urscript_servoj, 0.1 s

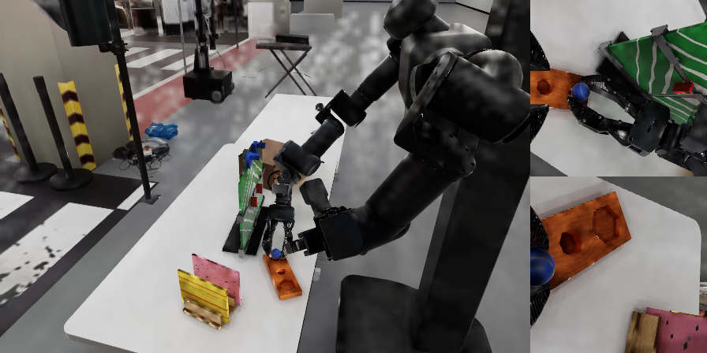R joints -44 -4 80 -58 -21 15 30, 371 209 36, -1 75 -66, 100 1 0, 30. L joints 9 106 -50 -118 57 -20 -7, 296 319 178, 44 -56 -70, -79 -62 0, 29. Camera 221 1039 797, 19 -85 -50, -98 -21 0
servoj([-0.7664, -0.0651, 1.3978, -1.0189, -0.3624, 0.2591, 0.5257]) # right
rq_move(178) # right
servoj([0.1647, 1.8550, -0.8685, -2.0540, 0.9884, -0.3500, -0.1282]) # left
rq_move(180) # left

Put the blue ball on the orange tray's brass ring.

servoj([-0.7614, -0.0659, 1.4032, -1.0178, -0.3572, 0.2607, 0.5196]) # right
rq_move(194) # right
rq_move(177) # left
